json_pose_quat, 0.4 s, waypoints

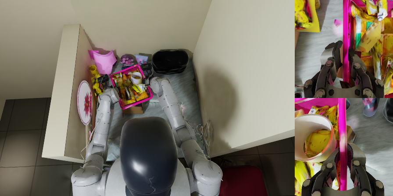R 643 -8 254, 57 39 -72, 32 -92 -24, 14. L 582 201 257, 61 2 -79, 32 -92 22, 10. Camera 34 -15 1384, 38 0 -92, -5 -100 -2
{"right": {"position": [0.643, -0.008, 0.254], "rotation": [0.173, -0.920, -0.112, -0.332], "gripper": 0.014}, "left": {"position": [0.582, 0.201, 0.257], "rotation": [0.053, 0.927, 0.192, 0.319], "gripper": 0.010}}

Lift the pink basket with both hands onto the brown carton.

{"right": {"position": [0.643, -0.004, 0.246], "rotation": [0.172, -0.921, -0.113, -0.332], "gripper": 0.000}, "left": {"position": [0.582, 0.205, 0.247], "rotation": [0.054, 0.927, 0.194, 0.316], "gripper": 0.000}}
